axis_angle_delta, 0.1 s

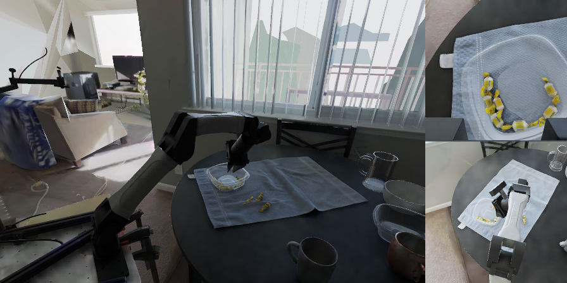R 488 80 122, 10 64 -76, 91 -36 -18, 21. Camera 7 -527 587, 50 77 -40, 84 -54 0

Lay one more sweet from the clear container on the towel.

position: -0.5 1.0 0.1; rotation: 0.52 0.25 0.82 3.0; gripper: 2.1
